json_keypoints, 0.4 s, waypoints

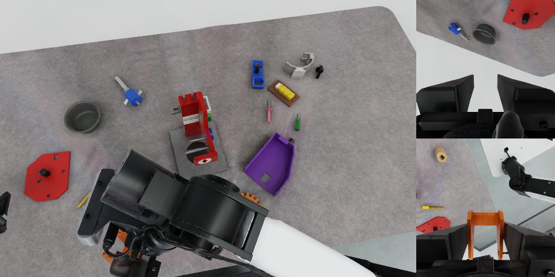R 181 118 299, -16 58 -80, -87 29 39, 41. L 309 364 249, 79 -15 -60, -8 93 -35, 30. Camera 162 1 748, 38 -6 -92, -16 -99 0
{"right": {"points": [200.3, 48.5, 395.1, 207.7, 108.9, 287.2, 154.1, 127.0, 311.1]}, "left": {"points": [214.4, 382.2, 321.2, 306.6, 387.8, 240.6, 310.9, 340.6, 258.1]}}

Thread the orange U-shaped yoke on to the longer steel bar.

{"right": {"points": [200.1, 47.5, 397.3, 189.3, 115.1, 298.2, 171.8, 120.8, 306.0]}, "left": {"points": [214.3, 382.3, 321.1, 306.5, 388.1, 240.3, 310.8, 340.2, 258.1]}}
